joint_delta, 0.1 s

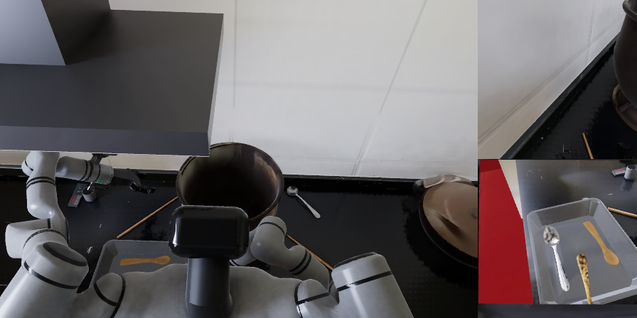R joints 25 124 -125 -120 -145 -91 171, 186 77 86, 8 56 -82, 97 -24 -7, 8. L joints -40 -92 54 43 117 87 -107, 489 256 128, 43 -58 -70, -80 -59 0, 66. Camera -202 -34 930, 71 -1 -70, 2 -100 3

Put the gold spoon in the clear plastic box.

R547536499544478509514492
